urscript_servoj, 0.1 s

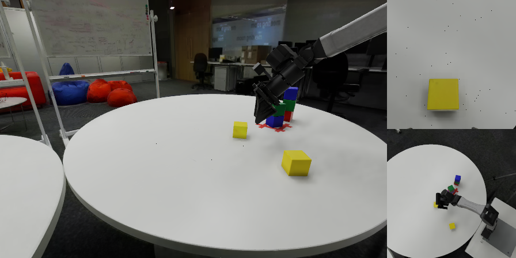R joints 2 112 81 -21 -22 -25, 476 65 78, 56 40 -72, 57 -82 -1, 74. Camera 151 660 303, 69 -61 -39, -66 -75 -1
servoj([0.0354, 1.9546, 1.4216, -0.3603, -0.3913, -0.4283])
rq_move(0)

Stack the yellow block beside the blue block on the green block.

servoj([0.0544, 2.0164, 1.4479, -0.3226, -0.3737, -0.4078])
